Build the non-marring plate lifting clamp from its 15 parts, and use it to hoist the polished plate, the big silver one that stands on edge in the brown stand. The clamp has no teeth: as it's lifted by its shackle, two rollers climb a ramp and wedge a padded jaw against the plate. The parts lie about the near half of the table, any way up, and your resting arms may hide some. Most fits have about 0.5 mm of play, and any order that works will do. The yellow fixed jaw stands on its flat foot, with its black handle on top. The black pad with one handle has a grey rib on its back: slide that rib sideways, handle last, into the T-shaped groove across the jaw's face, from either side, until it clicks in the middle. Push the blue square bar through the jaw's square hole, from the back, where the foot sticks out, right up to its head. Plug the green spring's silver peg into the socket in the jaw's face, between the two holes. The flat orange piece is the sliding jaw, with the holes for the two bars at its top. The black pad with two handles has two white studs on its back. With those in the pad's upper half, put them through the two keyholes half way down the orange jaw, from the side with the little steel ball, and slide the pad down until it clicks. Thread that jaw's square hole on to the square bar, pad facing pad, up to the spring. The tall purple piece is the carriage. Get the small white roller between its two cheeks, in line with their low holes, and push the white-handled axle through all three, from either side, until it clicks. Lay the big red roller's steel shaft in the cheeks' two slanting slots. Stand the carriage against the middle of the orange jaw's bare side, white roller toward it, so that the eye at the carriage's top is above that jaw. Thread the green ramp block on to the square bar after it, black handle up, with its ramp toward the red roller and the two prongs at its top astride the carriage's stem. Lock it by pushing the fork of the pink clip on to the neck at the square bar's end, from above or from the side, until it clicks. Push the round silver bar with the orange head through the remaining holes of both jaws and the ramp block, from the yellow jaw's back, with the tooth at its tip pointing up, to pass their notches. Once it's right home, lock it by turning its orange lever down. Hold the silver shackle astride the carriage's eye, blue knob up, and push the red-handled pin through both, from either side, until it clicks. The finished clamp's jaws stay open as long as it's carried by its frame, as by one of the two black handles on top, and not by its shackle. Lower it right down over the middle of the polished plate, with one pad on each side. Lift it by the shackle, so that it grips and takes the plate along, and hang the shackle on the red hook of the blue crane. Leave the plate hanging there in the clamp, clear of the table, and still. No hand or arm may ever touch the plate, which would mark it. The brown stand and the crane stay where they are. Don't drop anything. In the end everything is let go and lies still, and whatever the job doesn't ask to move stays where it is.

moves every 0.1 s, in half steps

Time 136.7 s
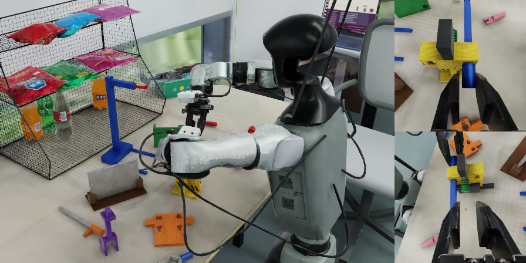C529 R502646501490571430409522535021e552609524 L499655475520573566595503468017e498600408

R499496504
R500496502
hold
hold
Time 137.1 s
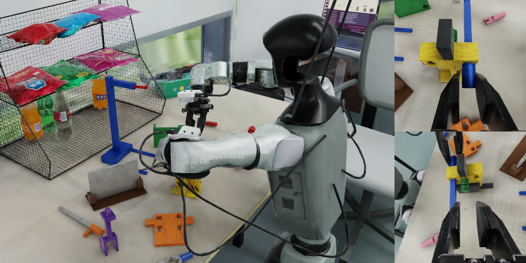C529 R502645501490571430409522535021e552609525 L499655475520573566595503468017e498600408

hold
hold
hold
R499522490500500500486
R499544482500500500486
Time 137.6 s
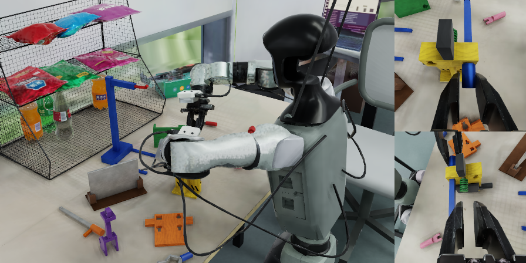C529 R501647501489571431409521536009e552609525 L499655475520573566595503468017e498600408

R500550474500500500493
R500542472
R502528476
R501524480
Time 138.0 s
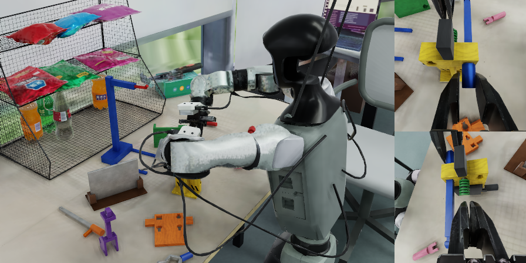C529 R501653497488572431409520536004e552612524 L499655475520573566595503468017e498600408

R500516484
R500512486
R500510488
R500508488
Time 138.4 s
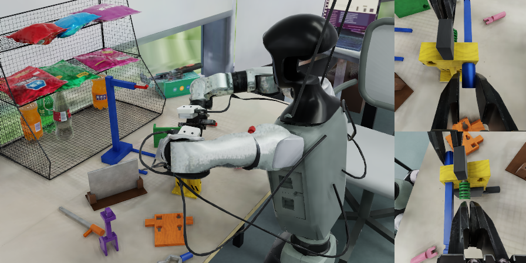C529 R501654495488572431409520536004e551613524 L499655475520573566595503468017e498600408

R500506488
R500506488
R500504488
R500502488
